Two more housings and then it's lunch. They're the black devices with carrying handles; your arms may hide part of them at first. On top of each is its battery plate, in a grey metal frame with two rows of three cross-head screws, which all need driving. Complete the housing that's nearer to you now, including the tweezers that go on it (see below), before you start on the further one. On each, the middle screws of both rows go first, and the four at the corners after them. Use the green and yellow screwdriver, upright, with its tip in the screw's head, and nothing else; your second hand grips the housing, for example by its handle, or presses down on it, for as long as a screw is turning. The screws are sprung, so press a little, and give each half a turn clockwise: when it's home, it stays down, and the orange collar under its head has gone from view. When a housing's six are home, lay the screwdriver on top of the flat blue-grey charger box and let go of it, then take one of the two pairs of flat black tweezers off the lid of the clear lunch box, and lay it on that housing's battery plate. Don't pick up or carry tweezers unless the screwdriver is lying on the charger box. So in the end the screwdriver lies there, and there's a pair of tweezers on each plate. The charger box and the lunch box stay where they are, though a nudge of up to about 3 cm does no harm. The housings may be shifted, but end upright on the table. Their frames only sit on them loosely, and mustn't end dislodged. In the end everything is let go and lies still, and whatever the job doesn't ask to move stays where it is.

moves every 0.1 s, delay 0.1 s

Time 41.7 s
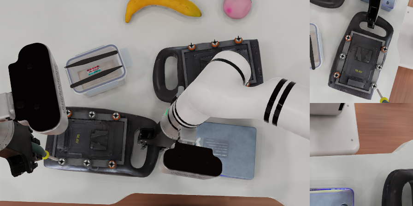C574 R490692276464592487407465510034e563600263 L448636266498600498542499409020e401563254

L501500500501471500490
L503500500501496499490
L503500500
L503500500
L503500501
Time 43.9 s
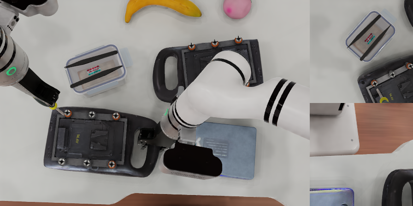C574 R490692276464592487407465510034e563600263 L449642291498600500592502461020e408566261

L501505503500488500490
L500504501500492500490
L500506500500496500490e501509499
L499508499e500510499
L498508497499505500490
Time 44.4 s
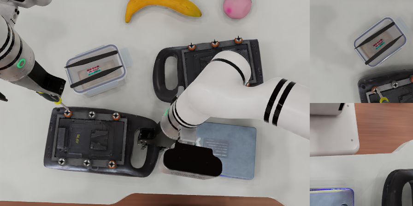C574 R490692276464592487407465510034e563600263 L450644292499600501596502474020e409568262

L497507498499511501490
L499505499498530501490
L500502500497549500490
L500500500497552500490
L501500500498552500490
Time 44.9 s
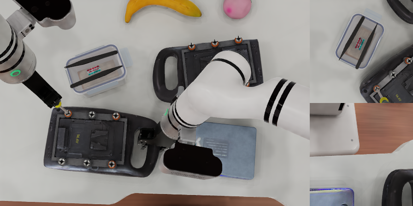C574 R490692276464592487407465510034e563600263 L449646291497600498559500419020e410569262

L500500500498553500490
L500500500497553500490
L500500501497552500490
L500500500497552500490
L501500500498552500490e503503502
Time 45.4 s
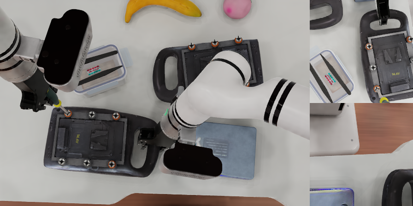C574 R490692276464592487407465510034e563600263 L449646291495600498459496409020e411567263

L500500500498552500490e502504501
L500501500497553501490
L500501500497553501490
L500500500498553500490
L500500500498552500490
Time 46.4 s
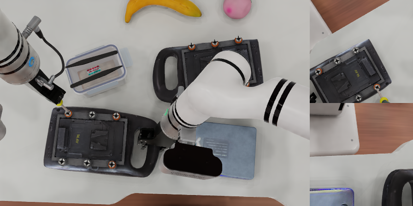C574 R490692276464592487407465510034e563600263 L450641292494600502415494553020e411564263

L499474498e504491503
L498485498500477501490
L497495499501452501490
L498499498501447501490
L499500498501448501490
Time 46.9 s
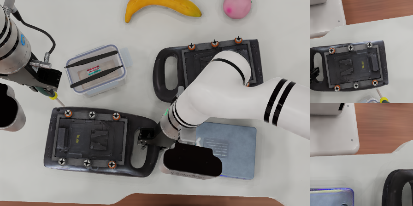C574 R490692276464592487407465510034e563600263 L450636292493600501400493497020e412562264

L498500498501448500490
L498500498502448500490
L497501497501447501490e500509500
L497500498501447501490e501510500
L498501497501447500490
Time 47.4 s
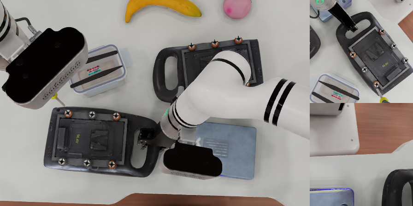C574 R490692276464592487407465510034e563600263 L451636292495600499452496412020e412563264

L498501497502447500490
L497501497501447500490
L497500498501448500490
L497500499502447501490
L498500498502447501490
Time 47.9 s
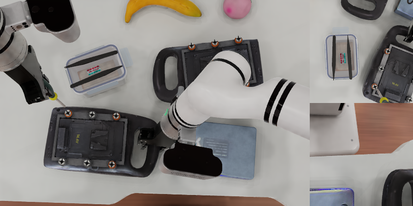C574 R490692276464592487407465510034e563600263 L451636292498600499552500415020e411565263

L498501498500472500490
L497501498499496500490
L498500498
L498500498
L498500498
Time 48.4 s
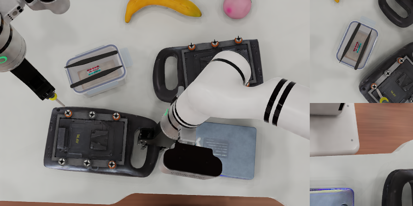C574 R490692276464592487407465510034e563600263 L450636292498600499571501430020e410566263

L498500498
L498500498
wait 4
L500500500501490500490
L500500500501481500490
L500507501501485500490
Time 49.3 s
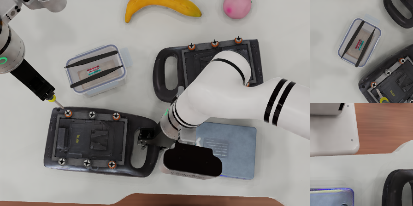C574 R490692276464592487407465510034e563600263 L450636291498600499582501443020e410567263

L499514501500489500490
L502511500500494500490
L502510501501491500490
L502511502501487499490
L502511501501489499490
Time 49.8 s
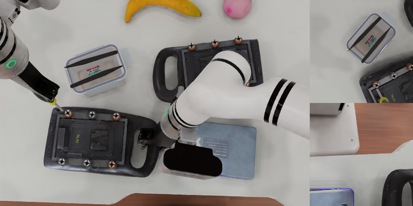C574 R490692276464592487407465510034e563600263 L449641291497600499591502458020e410569262

L503507502501490499490
L503505501501491499490
L502506502501495499490
L502506502
L502506501
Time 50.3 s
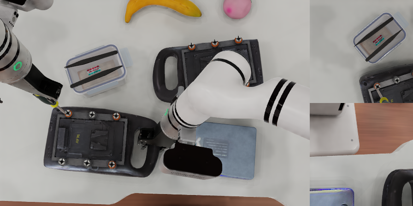C574 R490692276464592487407465510034e563600263 L449644291497600499595502469020e409571261

L502506501500504500490
L503506502500508500490
L503505503500507499490
L503502503499527499490
L503501503498548499490
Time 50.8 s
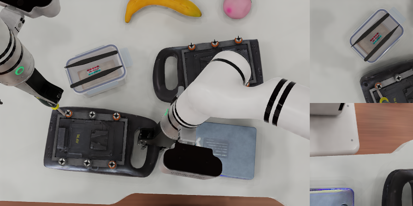C574 R490692276464592487407465510034e563600263 L448646291496600498584502445020e410572261

L504500503498552499490
L503500503498552498490
L503500503498553498490
L503500503499551499490
L503500503499552499490
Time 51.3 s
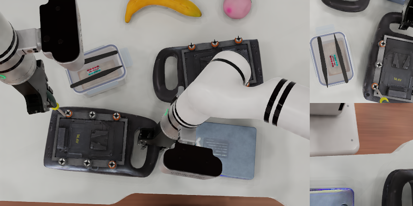C574 R490692276464592487407465510034e563600263 L448647290495600497496496400020e411570262

L504499504498553499490
L504499504498552499490
L503500503498552499490e502502501
L503500503499552499490e501502501
L503500503499553499490
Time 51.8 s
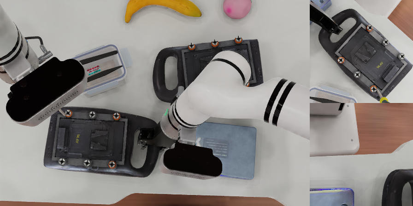C574 R490692276464592487407465510034e563600263 L448646291492600498412492454020e411568263

L503500503498553499490
L504500503498552499490
L504500503498552499490
L504500503498553499490
L503500503500529499490
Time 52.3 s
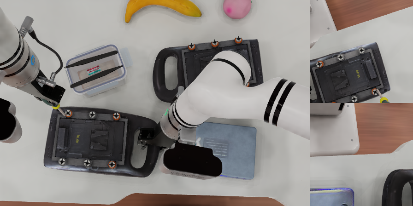C574 R490692276464592487407465510034e563600263 L448646291492600500416493553020e411567263

L503500503501505499490
L503500502
L503500502
L503501503
L504501502
L503500502
L503500502
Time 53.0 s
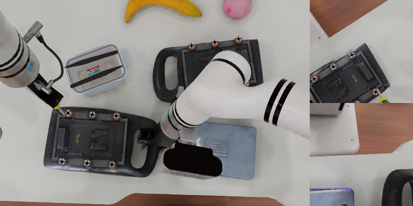C574 R490692276464592487407465510034e563600263 L448646291492600501418493557020e410567263

L502500501
hold
hold
hold
hold
hold
L501500500
L500501500
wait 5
L500501500
hold
hold
L500501500
hold
hold
hold
hold
L500492500
L501482500
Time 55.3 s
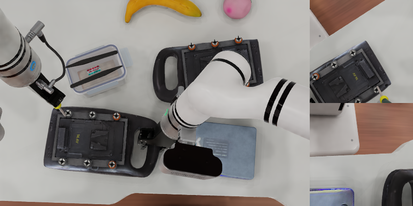C574 R490692276464592487407465510034e563600263 L450646291493600502418494557020e411566263

L499474500
L496473499
L496483499500476501490
L496494498502452501490
L496499497502447501490
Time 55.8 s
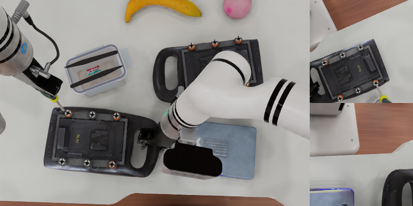C574 R490692276464592487407465510034e563600263 L451637292494600501401494513020e411562264

L496499498501447501490
L496499498501447501490e503508502
L497499498501447501490e502510502
L496501496501447501490
L496500497501447501490
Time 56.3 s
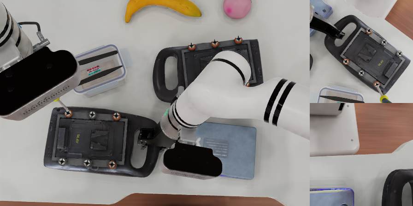C574 R490692276464592487407465510034e563600263 L451637292495600499439496421020e412564264

L496500497501447501490
L496500497501447501490
L496500497501448501490
L496500497501447501490
L495500497501446501490
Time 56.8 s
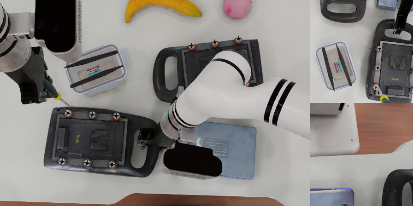C574 R490692276464592487407465510034e563600263 L451637292497600499528499404020e411565264

L495499497501447501490
L496499497500472501490
L496500497500495501490
L496500497
L496499498
